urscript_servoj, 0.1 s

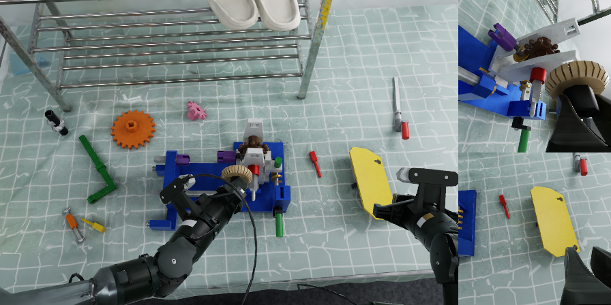R joints -8 43 -42 0 55 0, 204 -333 207, 59 -12 -79, -17 -99 3, 19. L joints -68 77 -46 -91 -32 7, 245 -20 205, 73 -51 -46, 11 -58 81, 26. Camera -8 -1 899, 43 -1 -90, -5 -100 -1
servoj([-0.1381, 0.7440, -0.7306, -0.0018, 0.9574, -0.0006]) # right
rq_move(205) # right
servoj([-1.1878, 1.3411, -0.8070, -1.5949, -0.5636, 0.1244]) # left
rq_move(185) # left

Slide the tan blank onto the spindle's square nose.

rq_move(206) # right
servoj([-1.3578, 1.4469, -0.7983, -1.6157, -0.8166, 0.1796]) # left
rq_move(189) # left
